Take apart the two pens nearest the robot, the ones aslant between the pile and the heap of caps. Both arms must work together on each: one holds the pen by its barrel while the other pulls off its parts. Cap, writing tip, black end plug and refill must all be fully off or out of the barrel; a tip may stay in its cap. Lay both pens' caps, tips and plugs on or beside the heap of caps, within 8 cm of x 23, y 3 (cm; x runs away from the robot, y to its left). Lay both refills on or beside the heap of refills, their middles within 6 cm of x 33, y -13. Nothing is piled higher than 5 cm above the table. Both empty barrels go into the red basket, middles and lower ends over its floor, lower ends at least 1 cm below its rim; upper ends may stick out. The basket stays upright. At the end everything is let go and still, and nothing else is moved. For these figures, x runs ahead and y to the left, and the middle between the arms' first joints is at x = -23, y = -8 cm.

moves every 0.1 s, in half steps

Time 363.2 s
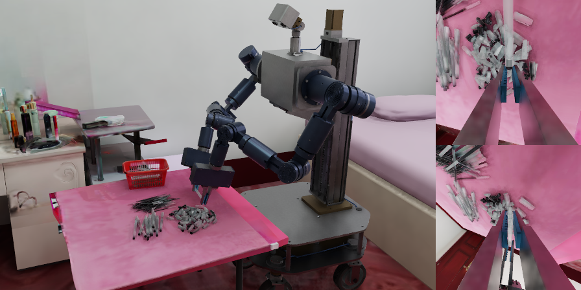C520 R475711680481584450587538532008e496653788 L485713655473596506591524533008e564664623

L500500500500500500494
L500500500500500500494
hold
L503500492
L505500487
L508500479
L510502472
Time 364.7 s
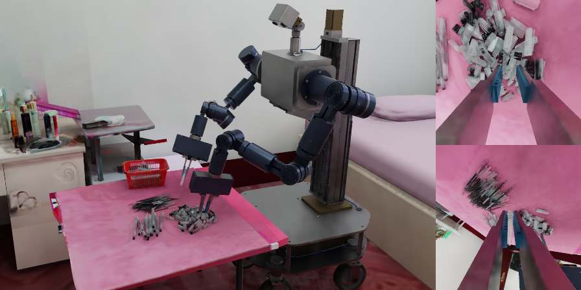C520 R460701698471586457596528490008e493654796 L485719653473596506592524532020e566665622

R427464582497558484493 L510434485499500502505
R426472584495560483493e502508511 L522410470499500502505
R429480582495562485493e506510507 L536420449500500500513
R434490580495564483493 L548434434500500500511
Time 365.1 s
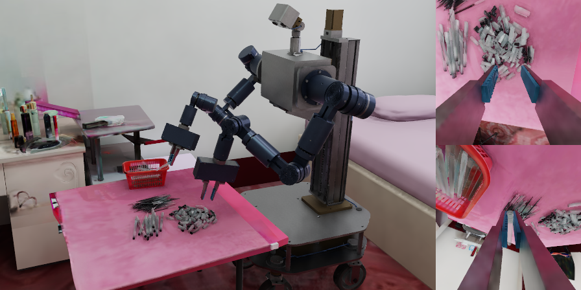C520 R444696716464588470583515446008e492655799 L490702646472596506591524532035e565664618

R435494576495562483493 L537456447498498499507
R435498576495562483493 L523474466498498499505
R436500574495562483493 L513486483
R437500573495560483493 L503496497e500496487
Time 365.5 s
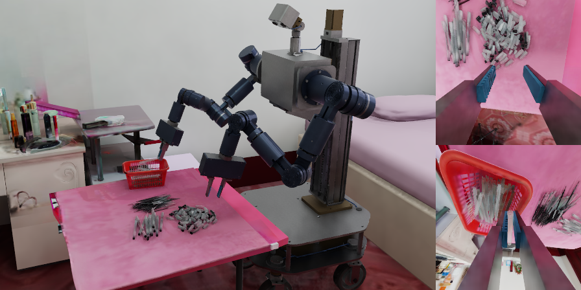C520 R432696731465592482553504416008e490654800 L495697640472596506591525533040e567664614

R453498553498544489493 Le499496491
R470498536498528493493
R486500516499514497493
R497500503e505502491
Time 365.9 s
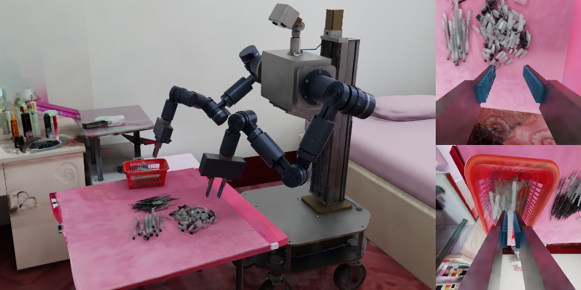C520 R425696740467594489531500405008e488651799 L495697639473596505591524533040e566664613

hold
hold
hold
hold
R501512498
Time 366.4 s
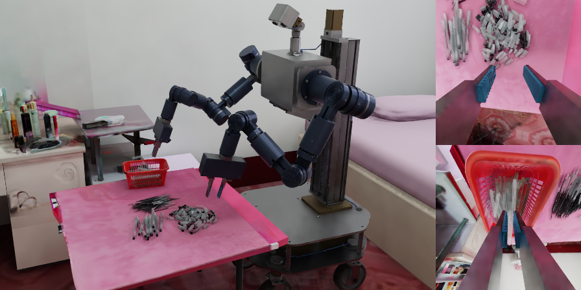C520 R424695740466593489531500405008e489651798 L495697639473596505591524533040e566664613

R503524499499502497493
R503548497499506497493
R505566493500508500493
R506558496
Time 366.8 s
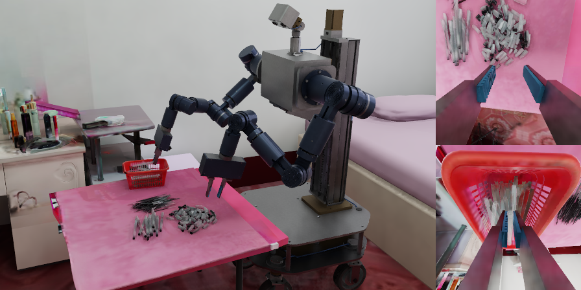C520 R425706739467594490527499404008e491654798 L495697639473596505591524533040e566664613

R503546499
R500532500
R501520498
R501508498500500500514
